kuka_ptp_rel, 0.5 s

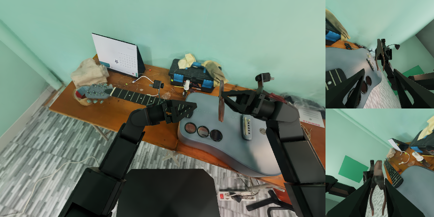R joints 4 25 -1 -100 -102 22 60, 465 -171 224, 40 92 2, 48 -18 -86, 33. L joints 1 -4 -21 96 79 -25 -52, 438 -61 206, 21 -97 10, -55 -3 83, 67. Torso joints 100. Base. Camera 217 28 573, 50 0 -87, 0 -100 0

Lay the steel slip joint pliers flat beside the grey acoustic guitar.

R: PTP_REL {A1 -4.02, A2 -6.38, A3 3.29, A4 5.20, A5 -1.56, A6 2.99, A7 -0.33}
R: GRIP(0.0)
L: PTP_REL {A1 -0.31, A2 1.86, A3 -0.34, A4 -3.72, A5 2.62, A6 -3.06, A7 0.93}
L: GRIP(67.9)
SET_base({forward 0.2, left 0.2, turn_left 0.05})
